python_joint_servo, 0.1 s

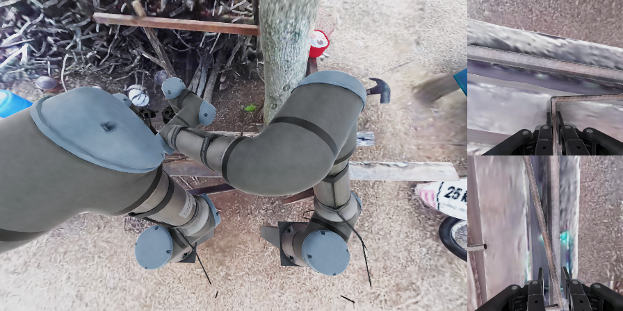R joints -34 -125 -88 -56 90 -33, 489 228 29, 1 0 -100, 100 -2 1, 27. L joints -53 -101 -128 -41 90 27, 427 407 17, -1 0 -100, 17 -98 0, 9. Camera 76 9 754, 38 2 -93, 3 -100 -2
right.servo_j([-0.597, -2.182, -1.544, -0.986, 1.569, -0.583])
right.gripper.move(0.027)
left.servo_j([-0.926, -1.757, -2.240, -0.720, 1.574, 0.467])
left.gripper.move(0.009)

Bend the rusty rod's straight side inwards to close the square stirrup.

right.servo_j([-0.599, -2.195, -1.545, -0.976, 1.573, -0.744])
right.gripper.move(0.026)
left.gripper.move(0.000)
